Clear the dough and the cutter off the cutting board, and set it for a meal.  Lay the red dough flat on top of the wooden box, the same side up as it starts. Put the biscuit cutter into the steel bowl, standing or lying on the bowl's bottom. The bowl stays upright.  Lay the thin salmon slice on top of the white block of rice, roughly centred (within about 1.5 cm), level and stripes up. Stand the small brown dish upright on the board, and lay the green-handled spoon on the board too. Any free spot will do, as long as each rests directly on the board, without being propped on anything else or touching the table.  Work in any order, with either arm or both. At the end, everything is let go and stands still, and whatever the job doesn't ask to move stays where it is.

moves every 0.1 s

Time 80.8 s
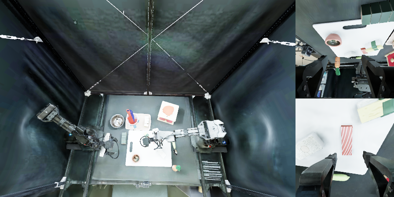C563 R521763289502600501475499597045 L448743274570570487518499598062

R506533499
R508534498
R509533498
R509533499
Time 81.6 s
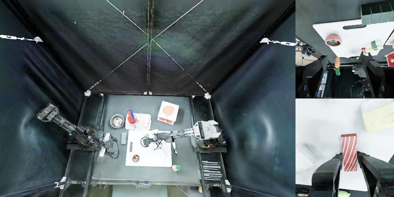C563 R522776290500600501475499597024 L448743274570570487518499598062

R508508495499500497477
R509509495499500497477
R505498496
R502488496
R502476497
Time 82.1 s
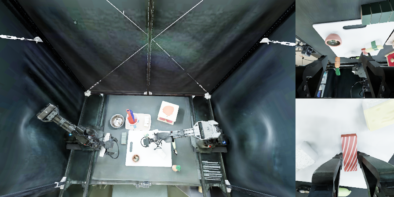C563 R523774289504600501476500597024 L448743274570570487518499598062

R499465498
R499464498
R499467498
R498479498
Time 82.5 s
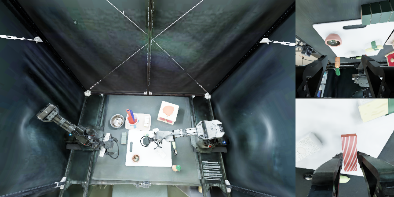C563 R523765289505600501476500597024 L448743274570570487518499598062

R499488498
R499493498
R498493498
R498493498
R499493498
R499493498
R499493498
R499494498
R499494498
